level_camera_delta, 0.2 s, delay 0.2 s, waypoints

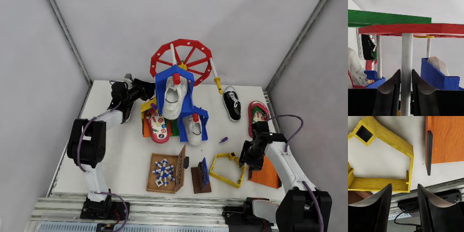R 346 837 308, 4 99 13, 92 1 -39, 39. L -63 681 640, 73 -1 68, -4 -100 3, 14. Camera 931, 2 82 57, 100 -3 0

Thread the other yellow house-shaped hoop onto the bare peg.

R513503502501506497502 L502499500499500499486
